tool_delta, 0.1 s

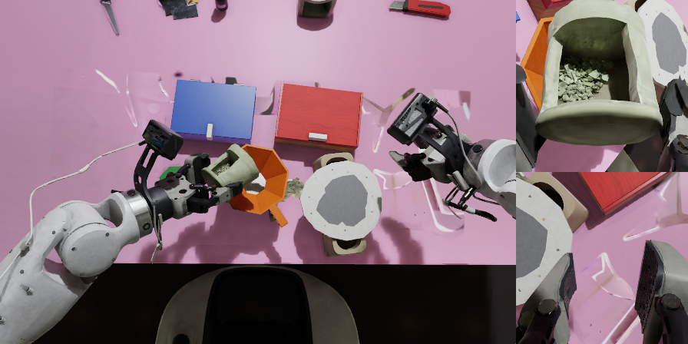R 243 734 175, -47 80 39, 64 0 77, 42. L -60 756 125, 78 45 43, 62 -60 -50, 78. Camera 925, 0 98 17, 100 0 0

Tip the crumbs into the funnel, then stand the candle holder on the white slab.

R499527488502497498501 L494518511491496497460
